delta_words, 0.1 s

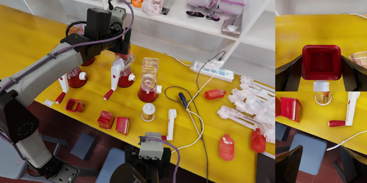R 31 535 70, 6 58 81, 100 -2 -6, 77. L -71 449 508, 38 47 80, 90 0 -43, 71. Camera 701, 0 86 51, 100 0 0

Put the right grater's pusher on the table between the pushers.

R open 1 L left 5 up 28 near 8 tipnear 2 tipleft 1 close 4
